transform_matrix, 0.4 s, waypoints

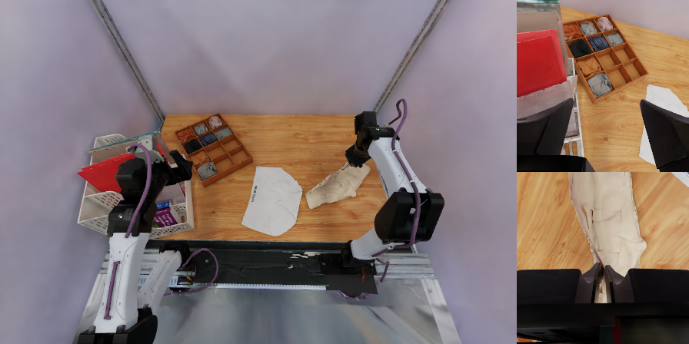R 357 -345 160, 35 -34 -87, -83 -55 -12, 9. L 257 296 281, 94 -3 -35, 5 -97 23, 87. Camera -112 12 860, 51 2 -86, 2 -100 -1
right matrix: 0.440 -0.827 0.349 0.357 -0.763 -0.549 -0.340 -0.345 0.473 -0.117 -0.873 0.160; gripper: 0.009
left matrix: 0.349 0.055 0.936 0.257 0.238 -0.971 -0.032 0.296 0.907 0.233 -0.352 0.281; gripper: 0.087

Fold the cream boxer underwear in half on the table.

right matrix: 0.345 -0.797 0.497 0.327 -0.752 -0.551 -0.362 -0.385 0.562 -0.248 -0.789 0.160; gripper: 0.000
left matrix: 0.348 0.055 0.936 0.257 0.237 -0.971 -0.032 0.296 0.907 0.233 -0.351 0.281
